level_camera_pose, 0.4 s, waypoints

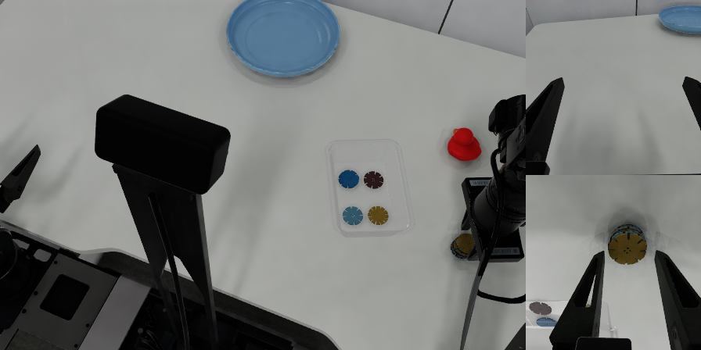R 279 654 263, 0 100 1, 2 1 -100, 41. L -343 574 371, 40 3 91, 91 6 -41, 97. Camera 690, 0 87 49, 100 0 0
R570663316500600501502501400041 L414643343540503591591506459097

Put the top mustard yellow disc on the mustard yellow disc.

R570665316500600501502501400035
